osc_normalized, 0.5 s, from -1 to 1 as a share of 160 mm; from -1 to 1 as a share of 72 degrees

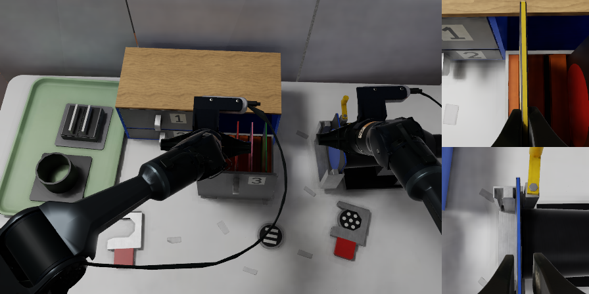R 396 -247 189, 49 4 -87, 7 -100 0, 12. L 383 32 172, 53 1 -85, 0 -100 -1, 4. Camera -17 -7 956, 44 1 -90, 3 -100 0

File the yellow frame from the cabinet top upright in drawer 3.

[0.000, 0.000, 0.000, 0.000, 0.000, 0.000, 0.78, 0.003, -0.004, -0.089, 0.000, 0.000, 0.000, 1.00]
